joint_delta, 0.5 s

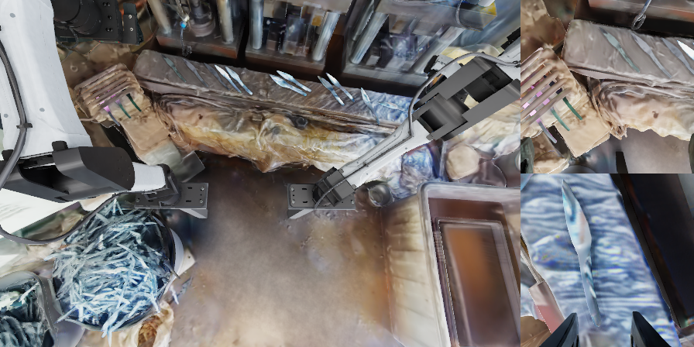R joints -55 125 120 -88 -18 -114, 276 -535 651, 22 22 -95, 84 -54 6, 34. L joints 13 76 99 -83 5 11, 273 278 831, 50 2 -87, 1 -100 -1, 98. Camera -136 -4 1216, 29 -5 -96, 0 -100 5

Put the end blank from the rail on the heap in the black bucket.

R503504509457493496501
